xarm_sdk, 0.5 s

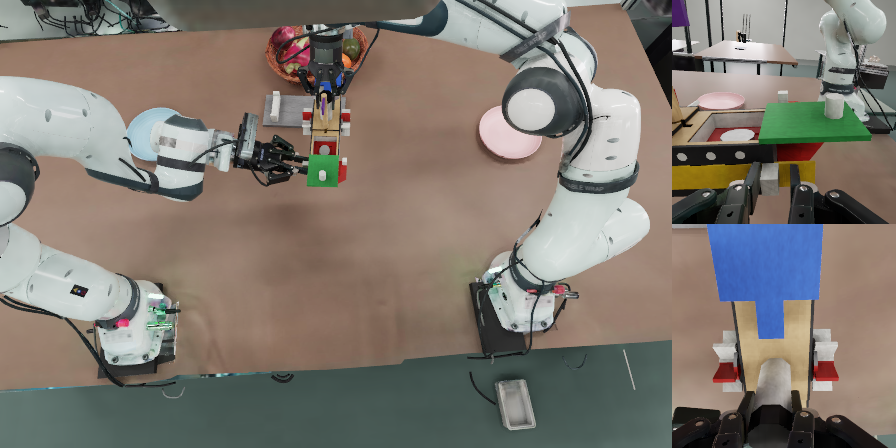R 416 -34 295, -43 6 -90, -12 -99 0, 31. L 281 34 230, -13 -94 -30, -99 11 11, 24. Camera -203 -15 1121, 34 -2 -94, -8 -100 -1
right.set_servo_cartesian([416.2, -33.8, 295.0, -179.7, 25.8, -6.6])
right.set_gripper_position(306)
left.set_servo_cartesian([280.9, 33.7, 230.2, 160.3, -71.3, -77.4])
left.set_gripper_position(242)

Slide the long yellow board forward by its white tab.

right.set_servo_cartesian([422.7, -37.4, 292.6, -180.0, 25.0, -7.1])
right.set_gripper_position(2)
left.set_servo_cartesian([292.4, 62.2, 239.8, 160.3, -70.6, -78.1])
left.set_gripper_position(559)
